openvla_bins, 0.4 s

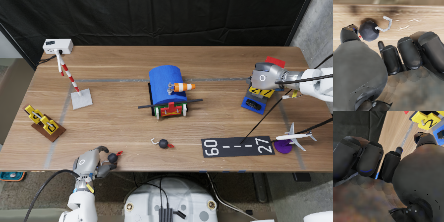R 363 -119 841, 39 -36 85, 88 42 -23, 32, tips -82 -142 224, -78 -182 224, -38 -138 130, -17 -140 127, 0 -150 119. L -224 191 866, 27 25 93, -62 -69 36, 51, tips -61 140 221, -61 203 221, -22 148 125, -2 150 121, 15 159 110. Camera 869, 0 -53 -85

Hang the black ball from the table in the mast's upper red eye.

128 128 128 128 128 128 94 128 128 128 128 128 128 128 128 128 128 128 128 128 128 128 130 130 136 128 129 127 28 131 135 127 130 122 128 128 128 128 128 128 128 128 128 128
